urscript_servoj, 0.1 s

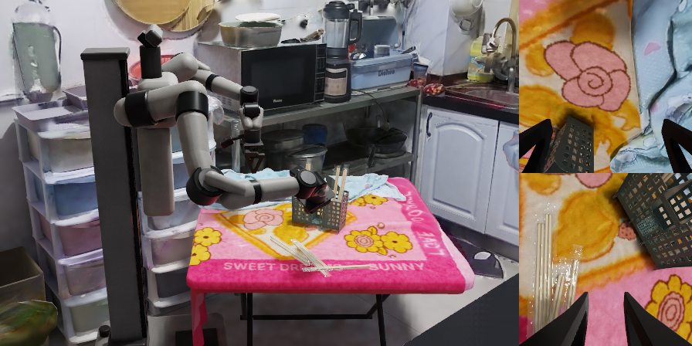R joints -12 46 -21 -106 -12 -13 -73, 447 -105 141, 0 65 -76, 88 36 31, 29. L joints -27 79 -37 -137 -37 -44 -76, 303 180 189, -1 1 -100, -1 100 1, 89. Camera 37 -1744 871, 14 93 -34, 99 -15 0
servoj([-0.2135, 0.8015, -0.3605, -1.8548, -0.2034, -0.2286, -1.2657]) # right
rq_move(173) # right
servoj([-0.4667, 1.3749, -0.6460, -2.3871, -0.6409, -0.7757, -1.3197]) # left
rq_move(2) # left

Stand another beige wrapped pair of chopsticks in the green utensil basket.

servoj([-0.2443, 0.8260, -0.3544, -1.7996, -0.2813, -0.3977, -1.2969]) # right
rq_move(170) # right
rq_move(3) # left
